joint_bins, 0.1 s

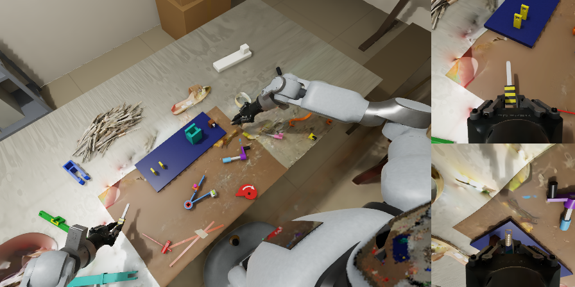R joints -29 33 -24 90 -150 33 40, 530 -225 96, 33 48 -81, -85 53 -3, 13. L joints 147 5 -72 -97 -57 17 28, 414 374 79, 32 -39 -86, -75 -66 1, 20. Camera 138 129 960, 36 -24 -90, -55 -83 0

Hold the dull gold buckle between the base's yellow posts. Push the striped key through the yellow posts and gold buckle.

136 131 118 128 130 127 126 0 131 138 128 136 127 121 132 0
